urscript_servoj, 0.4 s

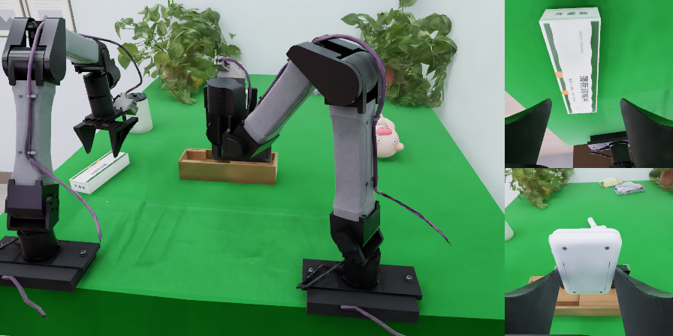R joints 59 98 44 56 58 0, 339 -30 208, 100 1 3, 1 -100 -4, 64. L joints 3 117 93 -66 3 18, 354 333 78, 0 -5 -100, -25 -97 5, 87. Camera -600 -190 584, 87 11 -49, 12 -99 -1
servoj([1.0244, 1.7044, 0.7759, 0.9821, 1.0149, -0.0070]) # right
rq_move(66) # right
servoj([0.0581, 2.0465, 1.6268, -1.1519, 0.0534, 0.3086]) # left
rq_move(1) # left

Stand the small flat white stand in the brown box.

servoj([1.0175, 1.8402, 0.7295, 1.1531, 1.0223, -0.0349]) # right
rq_move(186) # right
servoj([0.0667, 2.0326, 1.6185, -1.1620, 0.0092, 0.2998]) # left
rq_move(0) # left
